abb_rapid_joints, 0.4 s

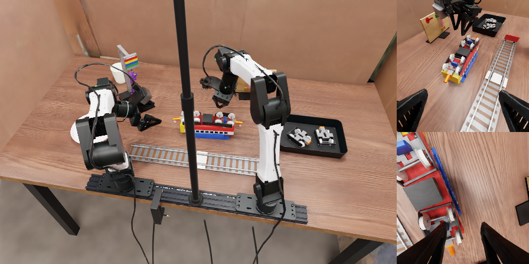R joints 28 112 97 -64 -3 -48, 377 -47 138, 19 15 -97, 96 -25 15, 41. L joints 24 60 42 -60 62 77, 218 184 194, 46 -76 -45, -86 -51 -2, 89. Camera -472 -96 919, 65 11 -75, 17 -99 0
T_ROB_R: MoveAbsJ [27.6,111.5,96.8,-63.7,-3.1,-48.3], vmax, fine, tool0;
T_ROB_R: g_MoveTo 40.7;
T_ROB_L: MoveAbsJ [23.8,59.5,41.6,-60.0,62.0,77.2], vmax, fine, tool0;
T_ROB_L: g_MoveTo 89.2;

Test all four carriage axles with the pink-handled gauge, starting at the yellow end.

T_ROB_R: MoveAbsJ [20.7,106.8,86.9,-50.4,-6.5,-36.0], vmax, fine, tool0;
T_ROB_R: g_MoveTo 39.9;
T_ROB_L: g_MoveTo 89.3;
